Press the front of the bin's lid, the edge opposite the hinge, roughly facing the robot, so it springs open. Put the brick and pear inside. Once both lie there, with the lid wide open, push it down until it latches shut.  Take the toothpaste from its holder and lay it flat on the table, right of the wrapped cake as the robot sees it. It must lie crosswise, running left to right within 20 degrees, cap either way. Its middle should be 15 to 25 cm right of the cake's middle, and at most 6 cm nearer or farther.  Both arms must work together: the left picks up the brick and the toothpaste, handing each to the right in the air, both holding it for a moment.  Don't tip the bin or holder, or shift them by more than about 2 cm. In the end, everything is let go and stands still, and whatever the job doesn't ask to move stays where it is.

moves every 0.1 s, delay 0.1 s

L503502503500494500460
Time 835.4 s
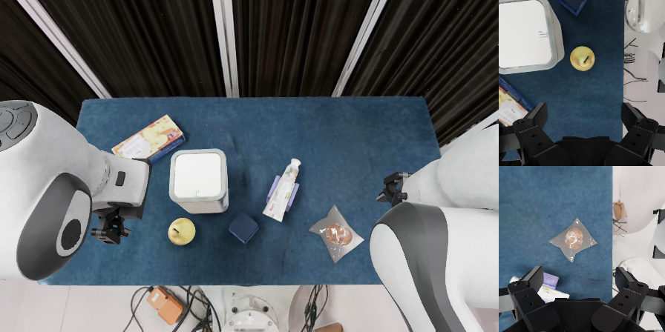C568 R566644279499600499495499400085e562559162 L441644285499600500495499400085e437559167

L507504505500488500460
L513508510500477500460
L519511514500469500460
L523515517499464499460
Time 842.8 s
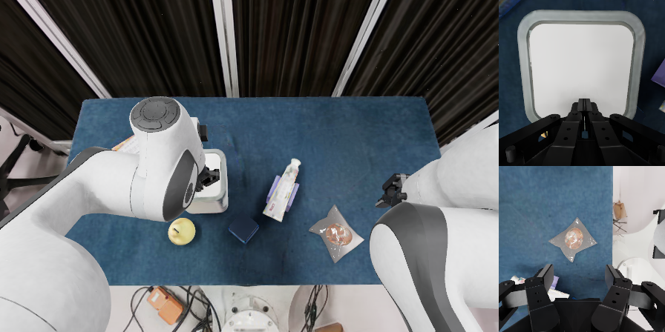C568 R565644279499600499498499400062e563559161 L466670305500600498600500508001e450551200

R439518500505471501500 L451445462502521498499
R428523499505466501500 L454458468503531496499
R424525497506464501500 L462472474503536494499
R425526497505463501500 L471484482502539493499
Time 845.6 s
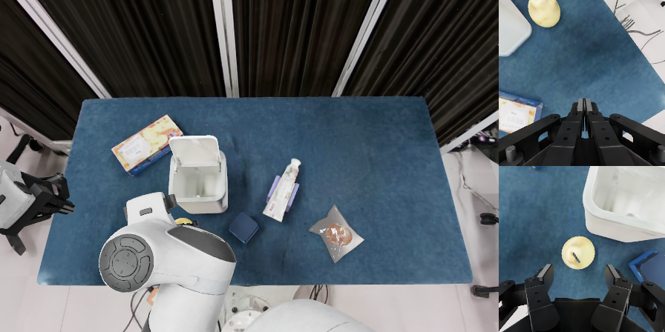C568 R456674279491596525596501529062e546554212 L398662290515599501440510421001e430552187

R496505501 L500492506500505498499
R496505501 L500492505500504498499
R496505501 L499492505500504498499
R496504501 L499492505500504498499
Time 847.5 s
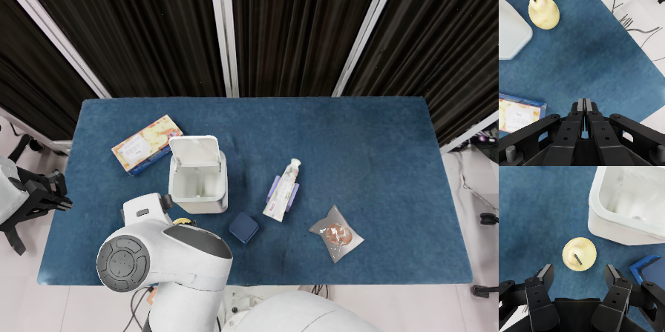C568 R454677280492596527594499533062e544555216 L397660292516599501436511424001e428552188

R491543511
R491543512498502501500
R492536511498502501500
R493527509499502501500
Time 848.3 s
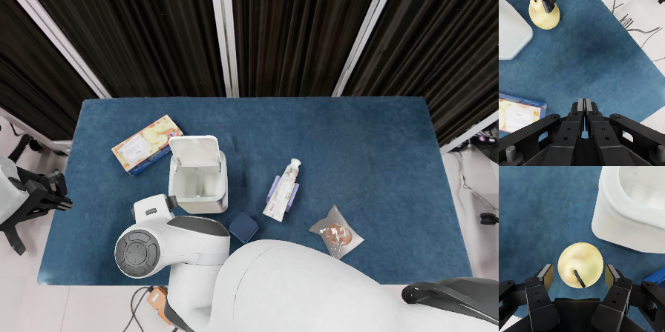C568 R452693284492596525594499533062e537561227 L397660292517599501437511424001e428552188

R498502503
R498502502
R498502502
R498502502
R498502502
R498502502
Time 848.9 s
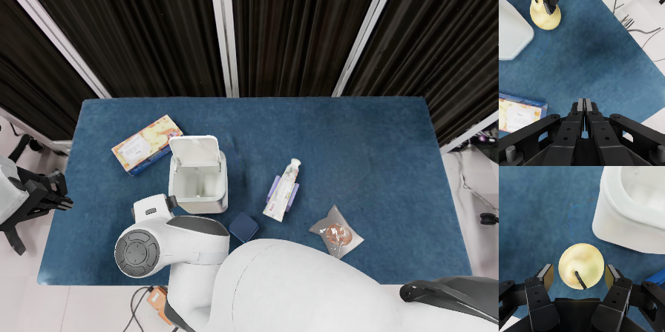C568 R452693284492596526595500532062e537561228 L398660292517599501437512423001e428552188

R499502502
R499502501
R499502501
hold
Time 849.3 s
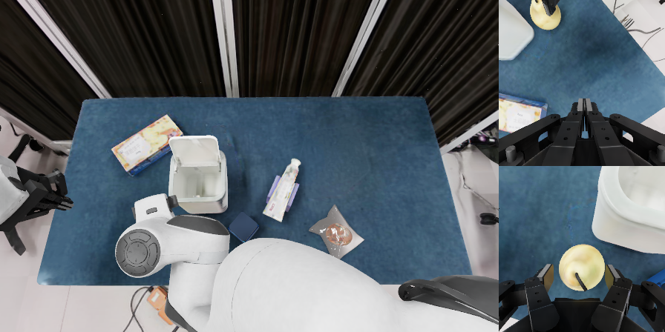C568 R452693284491596526595500531062e537561228 L398660292517599501437512423001e428552188

hold
hold
R499501500500500500460
R499501500500499500460
R499487500500501500460
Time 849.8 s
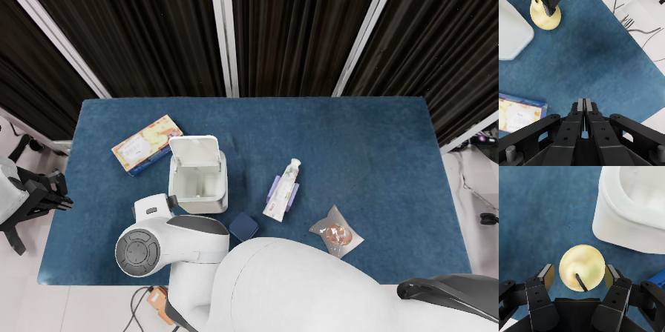C568 R451693284491596526595500531054e536561228 L398660292517599501437512423001e428552188

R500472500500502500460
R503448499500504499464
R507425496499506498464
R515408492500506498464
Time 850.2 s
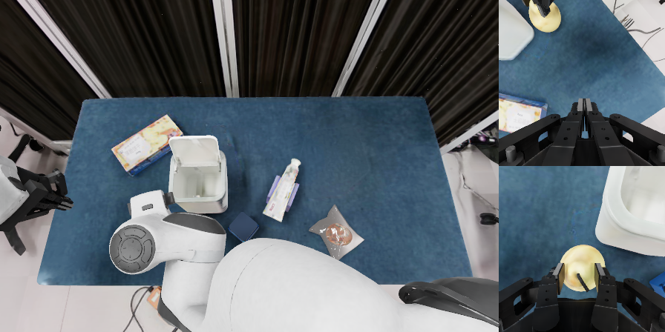C568 R449686286491596525596502527036e539559224 L398660292517599501437512423001e428552188

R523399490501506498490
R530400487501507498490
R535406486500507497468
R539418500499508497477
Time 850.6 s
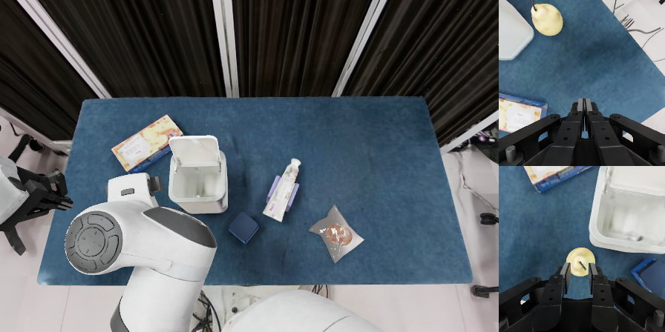C568 R452657285493596528598502519013e547553210 L398660292517599501437512423001e428552188

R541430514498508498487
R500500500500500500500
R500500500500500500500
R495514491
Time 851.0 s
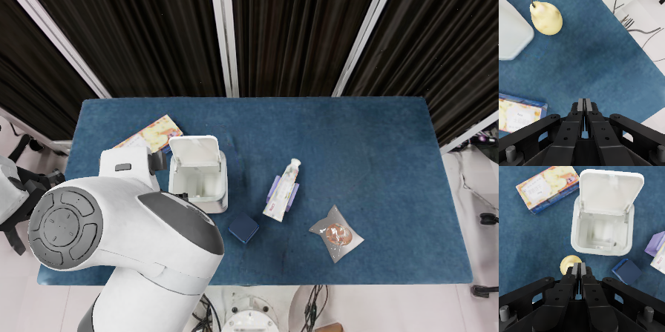C568 R456643289494595531599502514002e553551201 L398660292517599501437512423001e428552188

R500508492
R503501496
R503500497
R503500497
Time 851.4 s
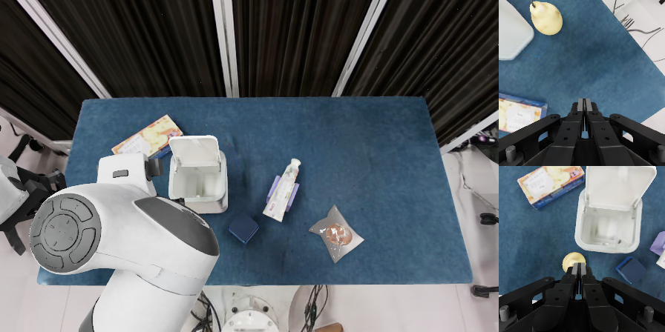C568 R455645288494595530599501514002e552551202 L398660292517599501437512423001e428552188

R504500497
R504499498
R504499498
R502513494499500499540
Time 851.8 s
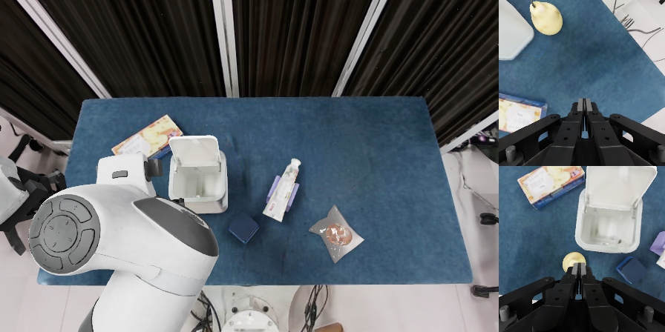C568 R455645288495595530599501514002e551551202 L398660292517599501437512423001e428552188

R499527491499499499540
R495551485498499499540
R492572482498498498540
R491577481497498498534
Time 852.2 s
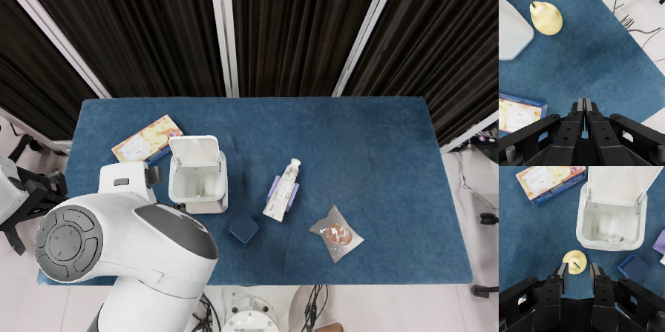C568 R454653285495595530599500515041e549552205 L398660292517599501437512423001e428552188

R491574482496498498521
R493557487496499499509
R494542491
R497524495
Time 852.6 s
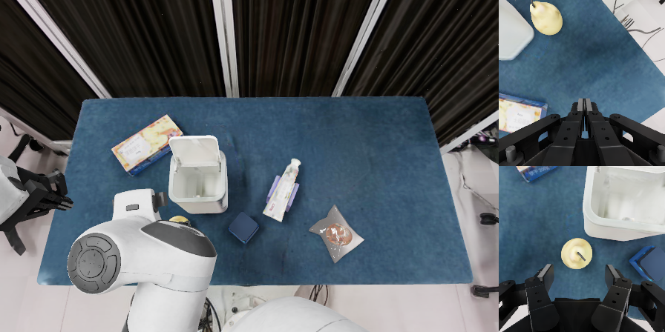C568 R452673280496596527599499516062e544554214 L398660292517599501437512423001e428552188

R498511497
R500503498
hold
hold
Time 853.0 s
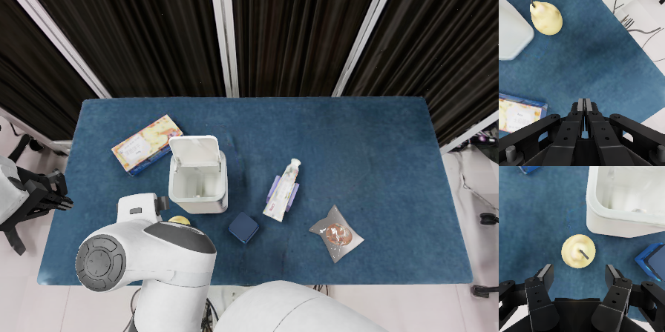C568 R451676280496596526599499516062e543556217 L398660292517599501437512423001e428552188

R499507504
R497514509501499501500
R497526512
R498537515
R498543515
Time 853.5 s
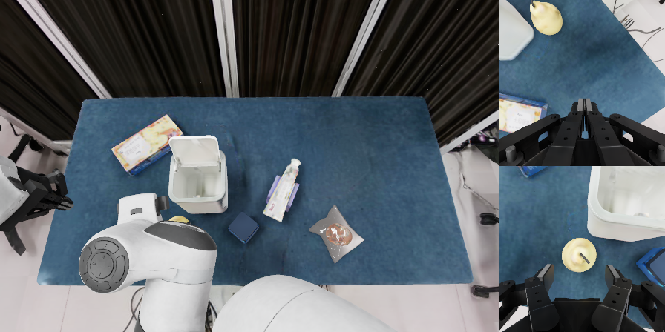C568 R451679282495596528599500517062e541557220 L398660292517599501437512423001e428552188

R497544514
R495536511
R494528508
R494518506
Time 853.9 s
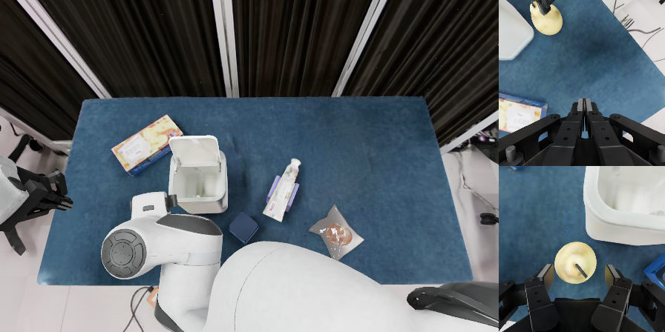C568 R451690285495596527599500517062e538561227 L398660292517599501437512423001e428552188

R495512505
R496506504
R497504503
R498502502
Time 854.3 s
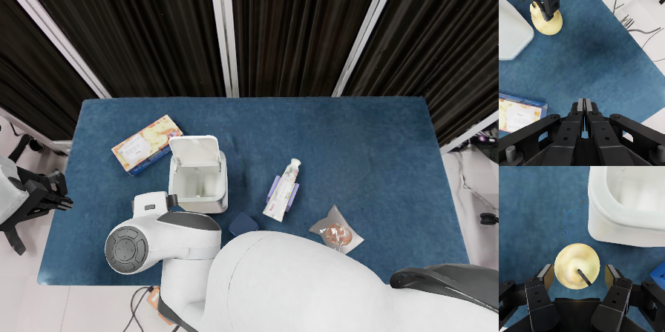C568 R451693286495596526599500517062e536562230 L398660292517599501437512423001e428552188

R498502502
R499503502
R499503502
R499503502
R499503502
R499503502
R499503502
R499502501
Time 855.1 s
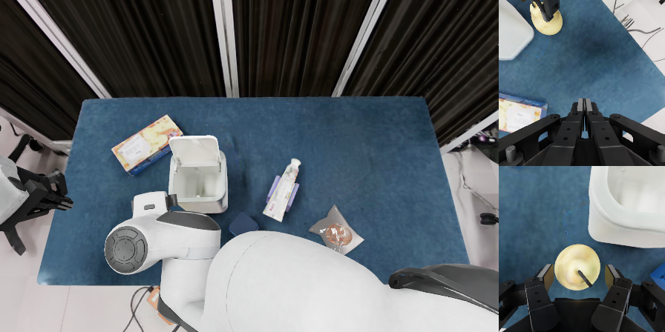C568 R450693286495596527599500517062e536562230 L398660292517599501437512423001e428552188

R499502501
hold
hold
hold
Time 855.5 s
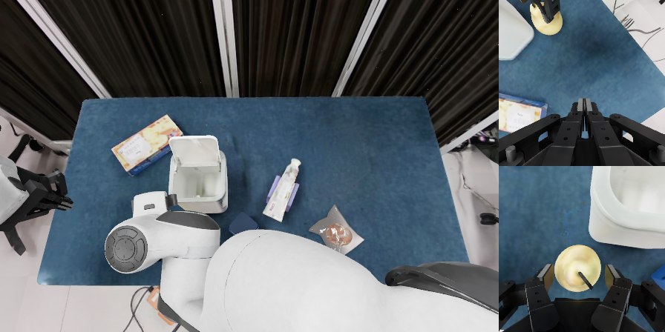C568 R450694286495596527599500517062e535563230 L398660292517599501437512423001e428552188

hold
hold
R500499500500500500460
R499499500500500500460
R499485500500500500460
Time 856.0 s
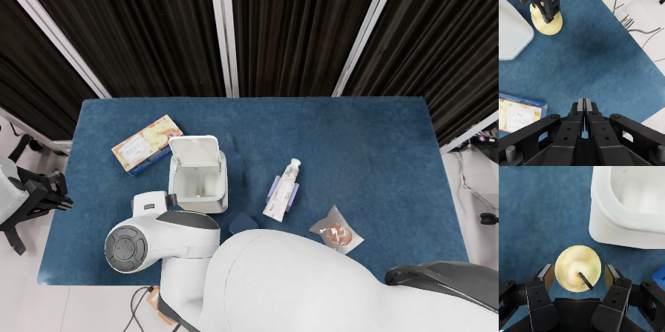C568 R450693286495596527599500517054e535563230 L398660292517599501437512423001e428552188

R500470500500501500460
R502446497500501499464
R507423493500502499464
R515407486500502498464
